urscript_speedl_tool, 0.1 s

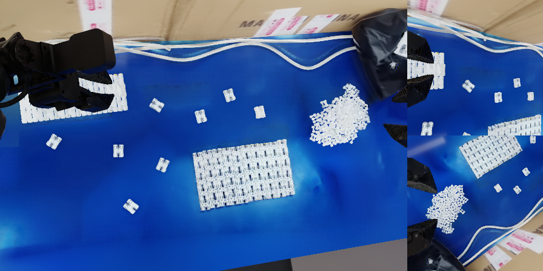R 449 710 145, -32 94 14, 39 0 92, 43. L -11 821 192, 53 84 10, 17 0 -98, 19. Camera 851, 18 97 14, 98 -19 0

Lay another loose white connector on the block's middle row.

speedl(in_tool([0.000, 0.000, 0.000, 0.00, 0.00, 0.00]), a=5) # right
rq_move(134) # right
speedl(in_tool([0.004, 0.001, 0.005, 0.00, 0.00, 0.00]), a=5) # left
rq_move(222) # left
